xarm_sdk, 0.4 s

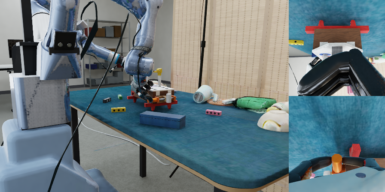R 353 -111 54, 46 -7 -89, 15 99 -1, 16, tips -5 98 111, -22 110 142, -25 79 89, -39 79 74, -58 82 68. L 461 165 127, -11 -81 -57, 99 -14 0, 18, tips 2 98 117, 24 114 143, 24 77 86, 39 75 74, 56 75 66. Camera -234 -966 266, 54 82 -18, 84 -55 0
right.set_servo_cartesian([352.6, -110.6, 53.8, -179.6, 27.4, 171.7])
right.set_gripper_position(136)
right.move_thumb(-5.2, 98.2, 111.3)
right.move_index(-22.1, 110.1, 141.5)
right.move_middle(-24.7, 79.0, 88.6)
right.move_ring(-39.0, 79.1, 73.7)
right.move_little(-57.6, 82.2, 68.1)
left.set_servo_cartesian([461.4, 165.4, 127.0, 179.6, 55.3, 81.9])
left.set_gripper_position(154)
left.move_thumb(2.2, 98.2, 117.0)
left.move_index(23.7, 114.2, 142.6)
left.move_middle(24.2, 77.4, 86.5)
left.move_ring(39.5, 74.9, 74.3)
left.move_little(56.2, 75.2, 65.8)

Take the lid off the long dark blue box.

right.set_servo_cartesian([354.7, -111.8, 54.5, -179.5, 27.9, 171.7])
right.set_gripper_position(290)
right.move_thumb(-6.4, 95.7, 115.9)
right.move_index(-22.5, 116.6, 143.7)
left.set_servo_cartesian([461.3, 165.2, 127.3, 179.4, 55.2, 81.8])
left.set_gripper_position(328)
left.move_thumb(3.5, 94.7, 122.1)
left.move_index(23.9, 119.7, 144.2)
left.move_middle(24.2, 77.4, 86.4)
